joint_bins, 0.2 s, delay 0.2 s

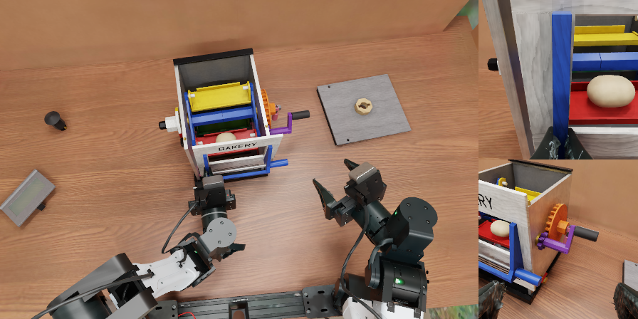R joints -18 30 32 -23 -42 -18, 246 -210 271, 87 41 -28, 45 -89 6, 69. L joints -57 94 25 59 -61 -7, 306 48 170, 99 7 -10, 7 -100 -2, 8. Camera 54 -9 947, 34 -2 -94, -9 -100 -1

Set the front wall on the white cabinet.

128 128 128 128 128 128 193 127 133 127 132 128 127 0
